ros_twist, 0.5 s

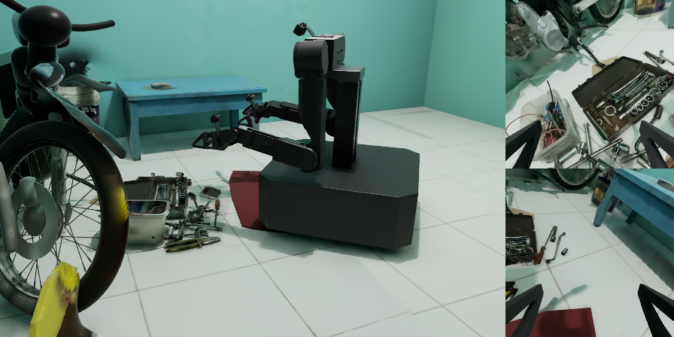R 558 -238 336, 93 -1 -36, 10 -95 29, 99. L 552 246 331, 94 3 -35, -9 -94 -32, 99. Base. Camera -248 1847 879, 32 -88 -34, -94 -34 0

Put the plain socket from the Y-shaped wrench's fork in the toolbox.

right_twist: {linear: {x: 0.000, y: 0.000, z: 0.000}, angular: {x: 0.00, y: 0.00, z: 0.00}}
right_gripper: {position: 0.099}
left_twist: {linear: {x: 0.000, y: 0.000, z: 0.000}, angular: {x: 0.00, y: 0.00, z: 0.00}}
left_gripper: {position: 0.099}
cmd_vel: {linear: {x: 0.050, y: 0.012}, angular: {z: -0.070}}
